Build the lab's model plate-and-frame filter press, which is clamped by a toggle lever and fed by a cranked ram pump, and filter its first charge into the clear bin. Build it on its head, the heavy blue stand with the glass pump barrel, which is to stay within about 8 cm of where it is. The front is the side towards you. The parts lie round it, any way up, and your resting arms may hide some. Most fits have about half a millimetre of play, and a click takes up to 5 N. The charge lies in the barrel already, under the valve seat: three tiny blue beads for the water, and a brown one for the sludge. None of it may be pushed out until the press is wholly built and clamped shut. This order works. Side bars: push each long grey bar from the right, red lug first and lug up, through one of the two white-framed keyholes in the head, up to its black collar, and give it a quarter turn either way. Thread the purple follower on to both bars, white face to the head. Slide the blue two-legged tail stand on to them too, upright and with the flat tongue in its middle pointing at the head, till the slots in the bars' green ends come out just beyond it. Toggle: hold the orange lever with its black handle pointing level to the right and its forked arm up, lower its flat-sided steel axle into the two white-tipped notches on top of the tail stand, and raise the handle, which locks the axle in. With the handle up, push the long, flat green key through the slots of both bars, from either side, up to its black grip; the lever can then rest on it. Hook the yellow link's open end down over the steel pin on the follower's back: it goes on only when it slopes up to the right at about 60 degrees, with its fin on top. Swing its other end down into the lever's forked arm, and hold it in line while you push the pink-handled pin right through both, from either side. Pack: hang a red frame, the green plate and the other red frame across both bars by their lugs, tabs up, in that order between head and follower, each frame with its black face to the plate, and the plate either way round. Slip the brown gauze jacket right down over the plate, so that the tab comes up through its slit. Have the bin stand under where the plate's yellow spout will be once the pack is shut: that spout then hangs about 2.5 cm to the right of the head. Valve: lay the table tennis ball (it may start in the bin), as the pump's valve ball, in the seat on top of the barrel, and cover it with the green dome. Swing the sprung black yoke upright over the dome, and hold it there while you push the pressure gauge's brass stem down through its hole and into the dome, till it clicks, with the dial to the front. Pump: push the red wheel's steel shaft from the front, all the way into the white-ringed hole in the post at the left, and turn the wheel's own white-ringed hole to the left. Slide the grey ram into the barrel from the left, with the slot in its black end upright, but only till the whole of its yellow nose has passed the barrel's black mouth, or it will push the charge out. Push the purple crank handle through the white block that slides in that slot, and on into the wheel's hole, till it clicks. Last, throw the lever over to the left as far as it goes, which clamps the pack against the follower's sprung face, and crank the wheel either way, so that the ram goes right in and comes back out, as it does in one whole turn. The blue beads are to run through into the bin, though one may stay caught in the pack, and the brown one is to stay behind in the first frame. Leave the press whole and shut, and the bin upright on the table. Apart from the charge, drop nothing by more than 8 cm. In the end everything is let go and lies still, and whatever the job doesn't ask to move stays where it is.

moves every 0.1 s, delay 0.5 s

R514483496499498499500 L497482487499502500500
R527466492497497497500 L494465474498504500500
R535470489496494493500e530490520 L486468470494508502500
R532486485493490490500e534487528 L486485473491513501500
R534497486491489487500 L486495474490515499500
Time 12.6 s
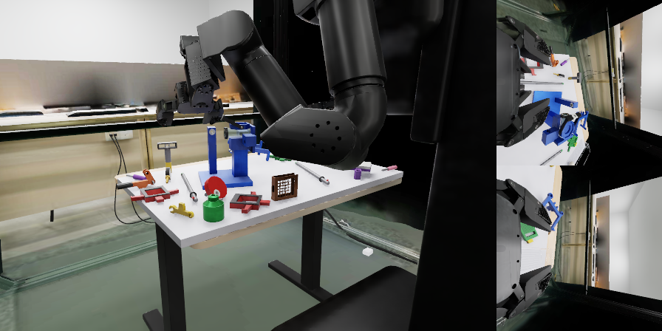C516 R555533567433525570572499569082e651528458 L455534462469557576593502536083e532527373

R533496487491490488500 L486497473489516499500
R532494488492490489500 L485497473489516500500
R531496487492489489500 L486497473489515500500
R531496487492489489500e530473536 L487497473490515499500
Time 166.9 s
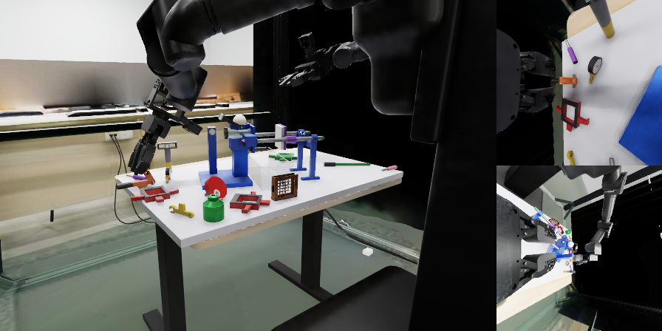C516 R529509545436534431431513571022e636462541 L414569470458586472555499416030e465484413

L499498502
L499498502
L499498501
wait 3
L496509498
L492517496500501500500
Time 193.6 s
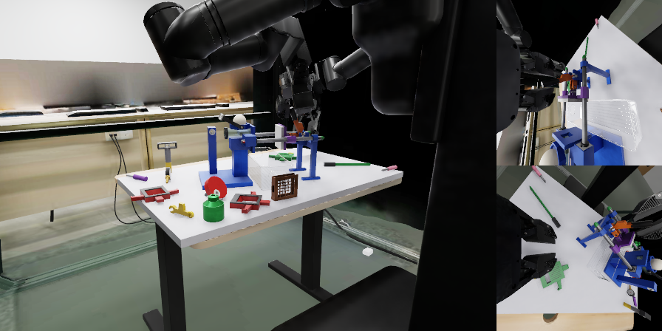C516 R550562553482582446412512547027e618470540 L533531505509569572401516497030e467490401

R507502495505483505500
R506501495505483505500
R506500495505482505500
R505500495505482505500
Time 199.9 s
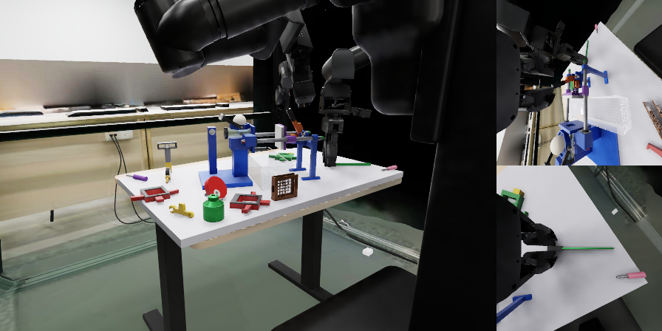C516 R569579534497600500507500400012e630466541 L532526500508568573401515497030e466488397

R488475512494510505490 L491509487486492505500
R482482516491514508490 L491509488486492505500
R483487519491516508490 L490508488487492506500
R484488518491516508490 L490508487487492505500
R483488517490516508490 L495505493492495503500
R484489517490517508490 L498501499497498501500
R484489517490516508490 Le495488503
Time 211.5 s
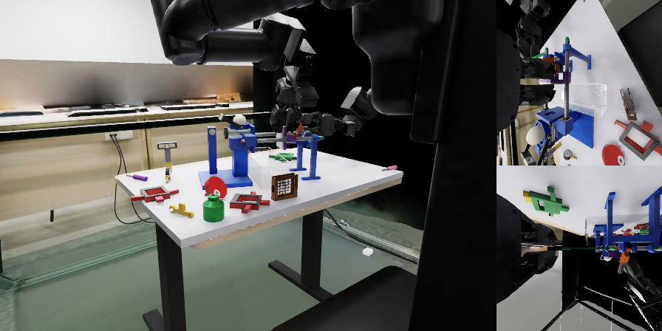C516 R536547558402500479500400499012e640488534 L524544498489587548403500477013e465482415

R500501498
R500501498
R500501498
R500501498
R500501498
R499501503
R499501507
R498500509
R499499509
R500499508
R500499508
R499499510
R498499511
R499500508
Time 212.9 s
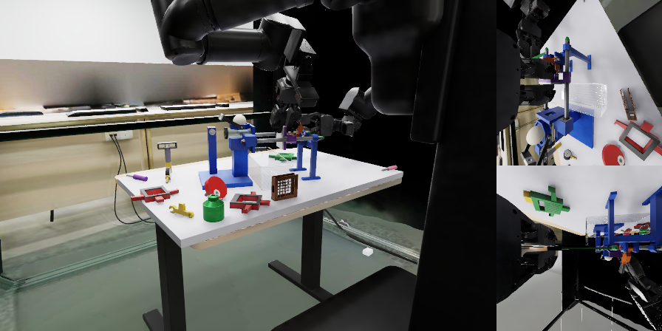C516 R535548559402500479500400500012e637489534 L524544498489587548403500477013e465482415

R501500505
R501500502
R501499502
R501499502
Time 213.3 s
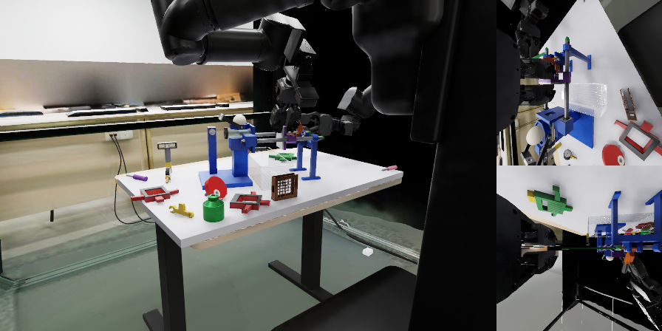C516 R534548562402500479500400500012e634489534 L524544498489587548403500477013e465482415

R501499502
R500499502
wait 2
R500500502501500494490
R500500504503500489490
R499496504504500488490
R497495502503500488490
R497495502503500488490
R497495503504499488490
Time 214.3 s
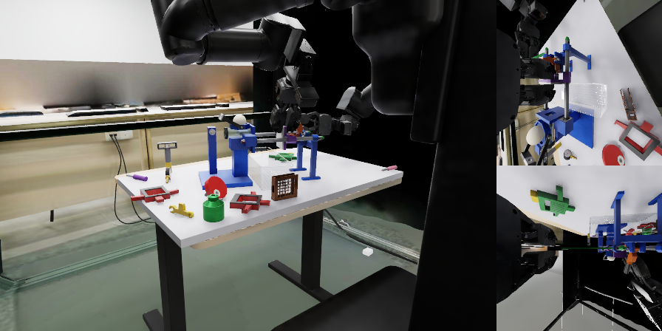C516 R534548563402502479498400499012e633488534 L524544498489587548403500477013e465482415

R497495503504499488490
R497495503503500488490
R498496502503500488490
R499497502503500488490
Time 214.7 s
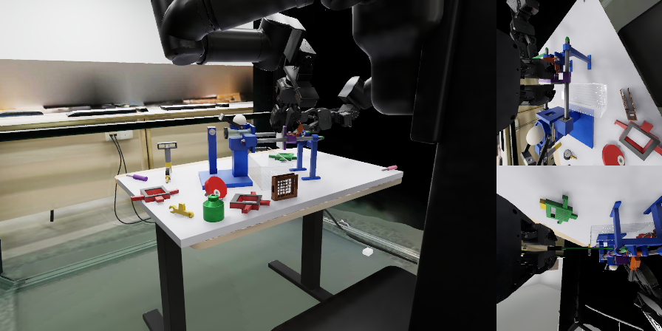C516 R535549564404521480479402495012e639482536 L524544498489587548403500477013e465482415

R499497503503500487490
R499498504504500487490
R498497502503500493490
R499497501
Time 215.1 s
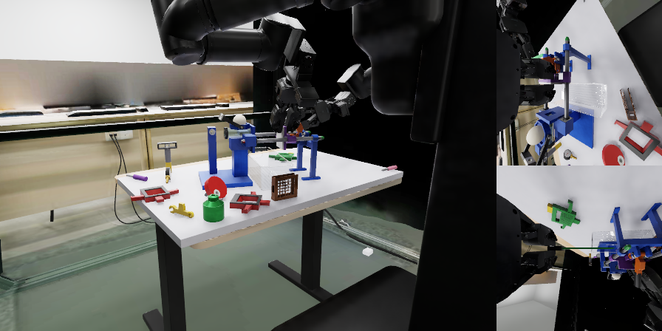C516 R534548566411542481459409490012e642475538 L524544498489587548403500477013e465482415

R501500500
R500500501
hold
hold
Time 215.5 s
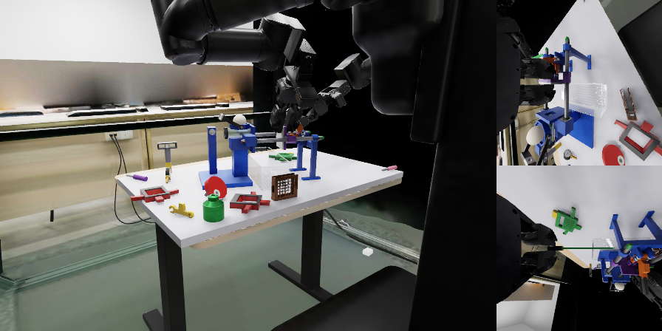C516 R533548567418555483446417486012e643472538 L524544498489587548403500477013e465482415

R500500500498499507490
R500500499496499513490
R504505499495500514490
R503504499496500515490
R502502499496500516490
R502503498495500515490
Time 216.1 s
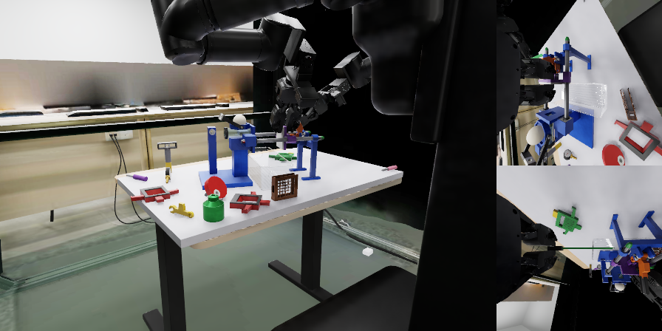C516 R533547566418554483448416486012e643472538 L524544498489587548403500477013e465482415

R503504498495500515490
R503503498496501515490
R504504497496501514490
R503503496496501515490
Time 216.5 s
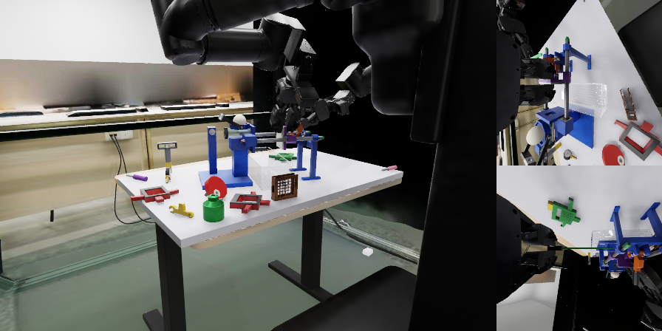C516 R533547565408534479467406490012e640477538 L524544498489587548403500477013e465482415

R502504498498501509490
R502506501
R502501503
hold
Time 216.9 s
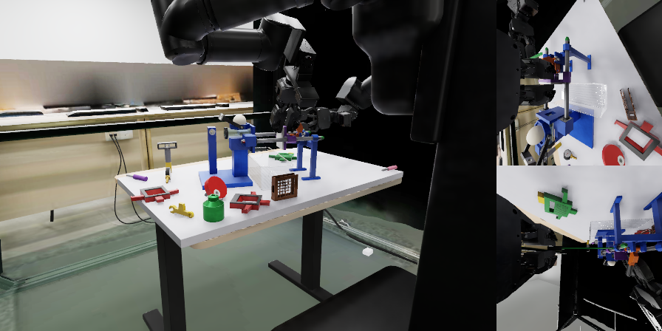C516 R534546564403511477490401497012e635484536 L524544498489587548403500477013e465482415

hold
hold
R501500498500501500490
R501500495500503500490
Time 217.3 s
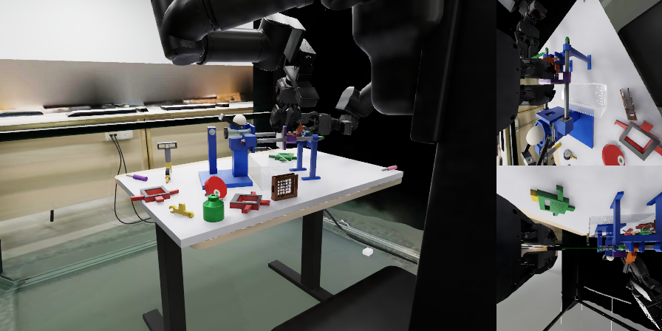C516 R534547563403500477500400499012e631489534 L524544498489587548403500477013e465482415

R501500495
R500500495
hold
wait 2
R500500498
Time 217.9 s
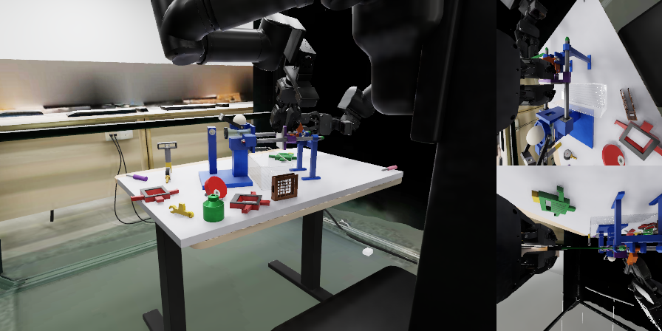C516 R535547563402501480500400499012e634489534 L524544498489587548403500477013e465482415

R501500496
R501500496
R501500496
R501500496
R501500496
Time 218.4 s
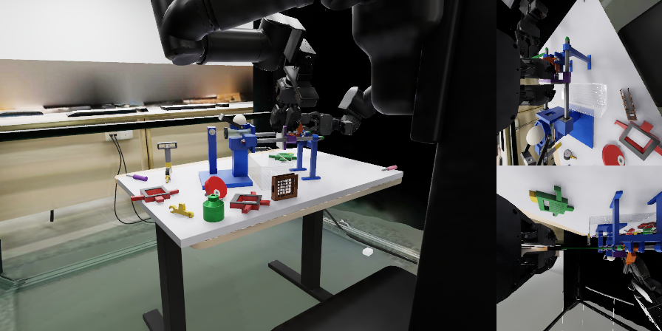C516 R535547562402500480500400499012e636489534 L524544498489587548403500477013e465482415

R501499497
R500498497
R500500498
R501502498
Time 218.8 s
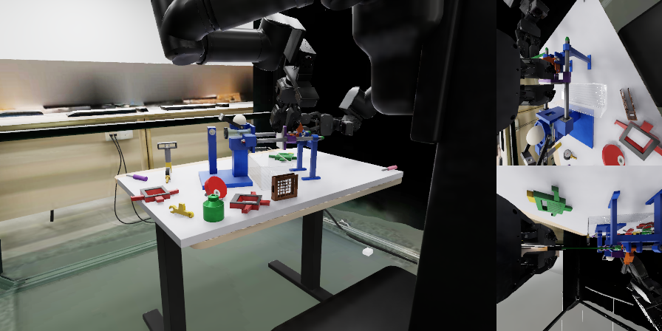C516 R535547560402500480500400499012e637488534 L524544498489587548403500477013e465482415

R500501497
R499499497
R500499498
R501499499
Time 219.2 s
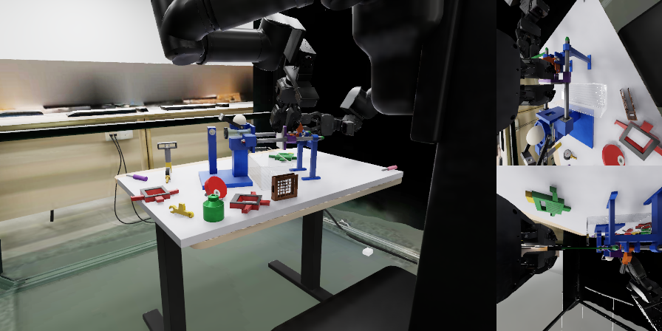C516 R536547559402500480500400499012e639488534 L524544498489587548403500477013e465482415

R500500498
R500501498
R500500496
R501499494
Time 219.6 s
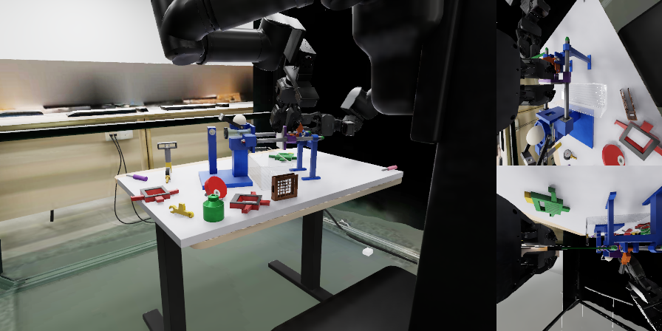C516 R536547559402500480500400499012e640488534 L524544498489587548403500477013e465482415

R501500494
R500500496
R499500496
R500500496
